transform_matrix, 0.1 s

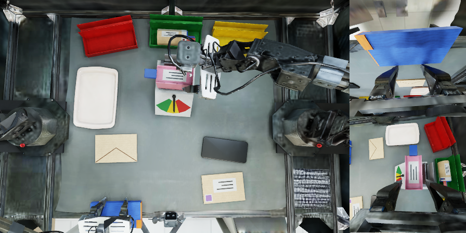R 147 -44 167, 4 57 -82, 100 -7 -1, 65. L -256 192 22, 28 0 -96, -1 100 0, 66. Camera -10 -1 705, 7 -2 -100, 0 -100 2
right matrix: 0.062 0.997 0.036 0.147 0.817 -0.071 0.572 -0.044 0.573 -0.006 -0.820 0.167; gripper: 0.065
left matrix: -0.959 -0.009 0.284 -0.256 -0.010 1.000 -0.002 0.192 -0.284 -0.005 -0.959 0.022; gripper: 0.066

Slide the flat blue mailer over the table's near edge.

right matrix: 0.062 0.997 0.036 0.147 0.808 -0.071 0.585 -0.042 0.586 -0.007 -0.810 0.162; gripper: 0.066
left matrix: -0.959 -0.010 0.283 -0.256 -0.011 1.000 -0.003 0.192 -0.283 -0.006 -0.959 0.022
